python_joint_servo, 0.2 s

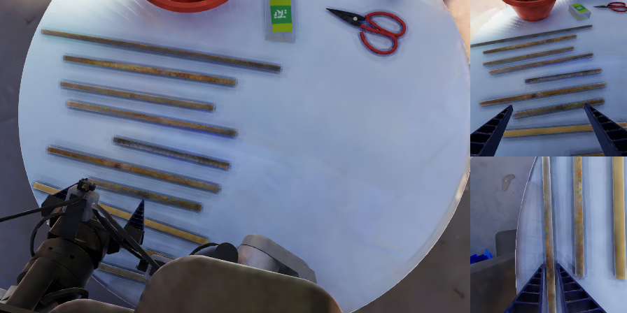R joints -20 -17 62 -112 -30 82 -103, 113 73 25, -14 43 -89, 98 -6 -18, 20. L joints 49 18 -12 -141 10 28 92, 243 222 122, 80 -12 -59, -15 -99 0, 103. Camera 136 -15 1143, 21 5 -98, 21 -98 0
right.servo_j([-0.350, -0.301, 1.076, -1.957, -0.532, 1.433, -1.803])
right.gripper.move(0.020)
left.servo_j([0.854, 0.321, -0.204, -2.452, 0.171, 0.494, 1.602])
left.gripper.move(0.103)

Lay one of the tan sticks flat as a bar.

right.servo_j([-0.345, -0.302, 1.082, -1.942, -0.525, 1.415, -1.809])
right.gripper.move(0.019)
